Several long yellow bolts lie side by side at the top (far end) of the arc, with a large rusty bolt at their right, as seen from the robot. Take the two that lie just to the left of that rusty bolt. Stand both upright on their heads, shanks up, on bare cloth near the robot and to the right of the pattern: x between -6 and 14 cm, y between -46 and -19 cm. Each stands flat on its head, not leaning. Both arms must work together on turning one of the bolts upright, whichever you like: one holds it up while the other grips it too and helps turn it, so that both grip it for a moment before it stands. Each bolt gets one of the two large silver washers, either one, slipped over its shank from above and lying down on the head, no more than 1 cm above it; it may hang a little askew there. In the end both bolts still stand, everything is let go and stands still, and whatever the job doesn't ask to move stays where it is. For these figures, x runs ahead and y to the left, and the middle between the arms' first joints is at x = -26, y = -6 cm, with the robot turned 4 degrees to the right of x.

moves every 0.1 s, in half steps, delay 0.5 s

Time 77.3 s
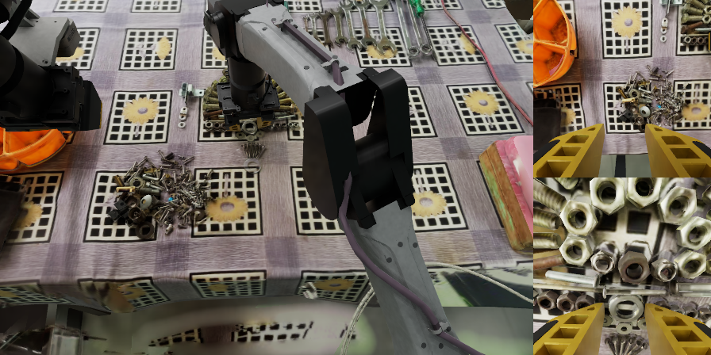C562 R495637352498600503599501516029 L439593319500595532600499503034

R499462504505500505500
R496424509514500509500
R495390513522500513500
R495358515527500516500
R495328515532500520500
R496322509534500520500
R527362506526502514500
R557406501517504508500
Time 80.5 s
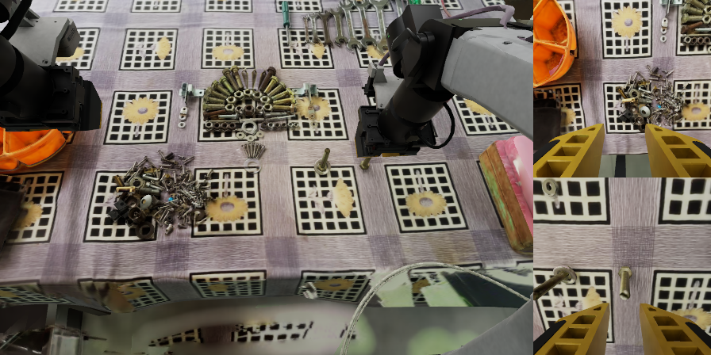C562 R549622328497599513600502504024 L439593319500595532600499503034

R502480517506498499500
R502480519506498499500
R502482517506498499500
R503482515506498499500
R503482515506498499500
R501482515506498499500
R503482515506498499500
R503482515506498499500
R503482515506498499500
R503482515506498499500
R503482515506498499500
R501484513
R503490507
R502494502
R502494502
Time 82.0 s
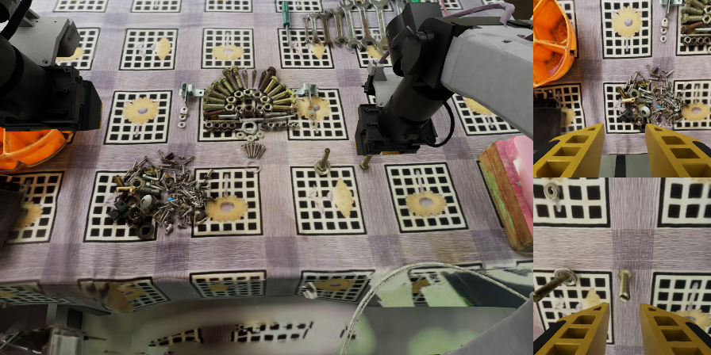C562 R549622329497599513600502504024 L439593319500595532600499503034

R502494502
R502494502
R503466503510500500510
R503436505520500500510
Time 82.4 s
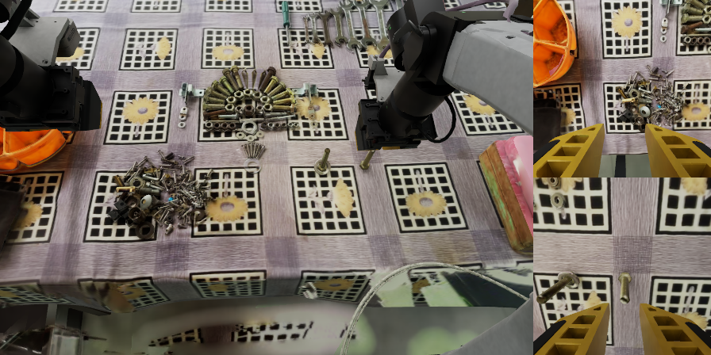C562 R549621330497599515600502505024 L439593319500595532600499503034

R483434523518498502505
R463442539514498503500
R430466558503496505500
R407494567493496505500
R391514568488498506500
R385518564488500506500
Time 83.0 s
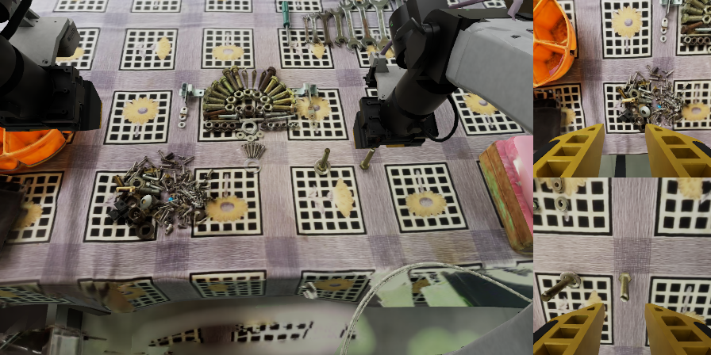C562 R549616331497598519600502506033 L439593319500595532600499503034

R379518553490502506500
R377524544490504506500
R373534527490504506500
R371542518489504504500
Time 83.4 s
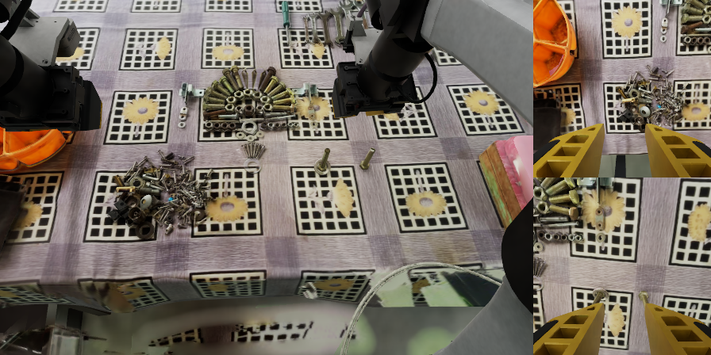C562 R534612343494598519599503513033 L439593319500595532600499503034

R388542506489504504500
R403542501491504504500
R445540500494506501500
R473542502494508499500
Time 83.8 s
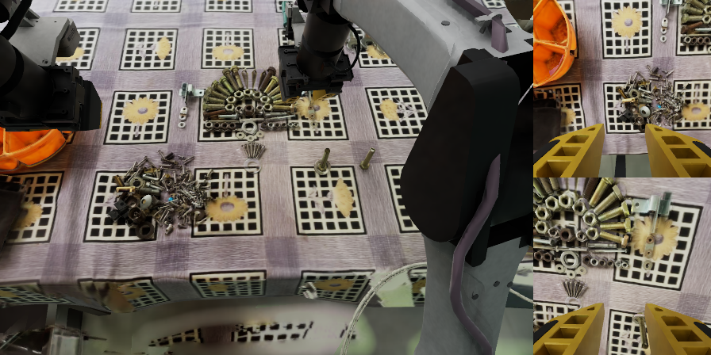C562 R513615352493599514599505516033 L439593319500595532600499503034

R491544502495506495500
R497548503495506493500
R501540504497506493500
R499532504499504496500
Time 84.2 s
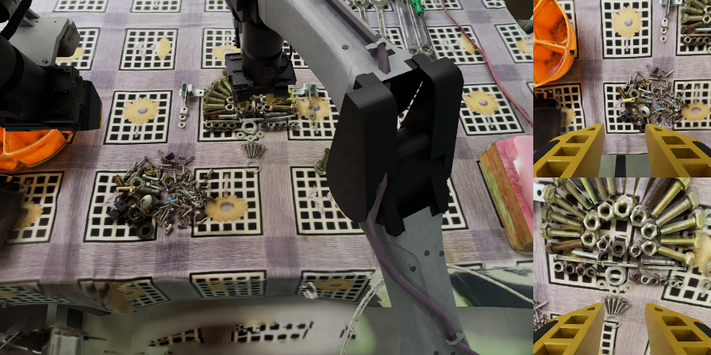C562 R496622352493599509598506518033 L439593319500595532600499503034

R497518503
R498514498
R498514498
R498514498
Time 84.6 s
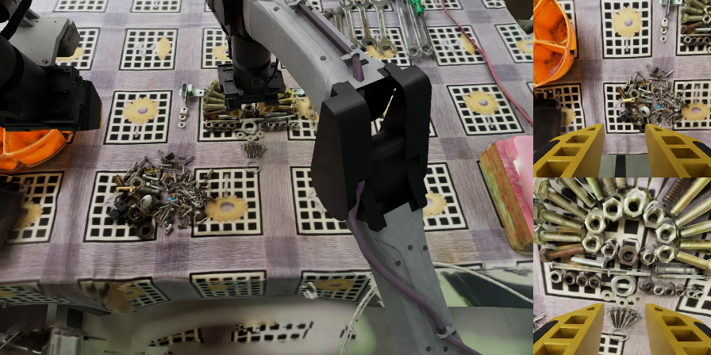C562 R496629353495600506598504517033 L439593319500595532600499503034

R498514498
R498514498
R498514498
R498514498
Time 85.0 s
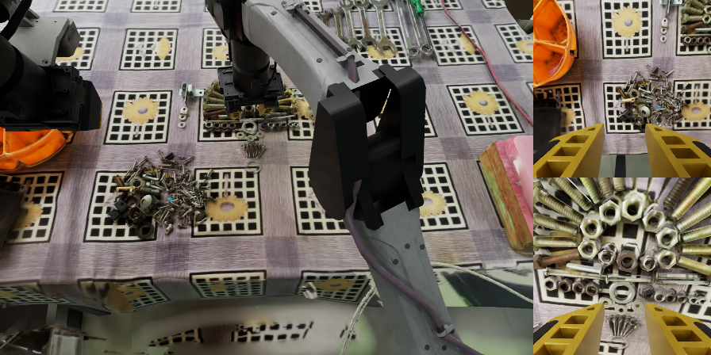C562 R496629353496600507599503517033 L439593319500595532600499503034

R498514498
R498514498
R498512498
R498512498
R500508498
R500504498
R500504498
R500504498
R502504498
R500504498
R500504498
